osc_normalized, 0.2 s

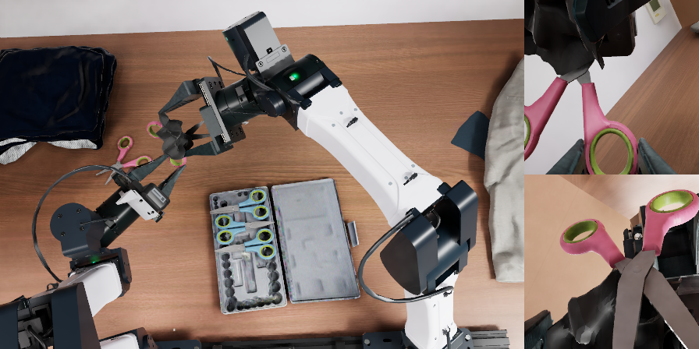R 336 152 291, -17 88 -44, -84 -36 -41, 68. L 317 175 213, 69 -73 4, -61 -60 -52, 30. Camera 29 33 896, 36 -1 -93, -4 -100 0

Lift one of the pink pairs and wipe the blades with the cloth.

[-0.003, -0.002, 0.003, 0.000, 0.000, 0.000, 0.39, 0.000, 0.000, 0.000, 0.000, 0.000, 0.000, 1.00]
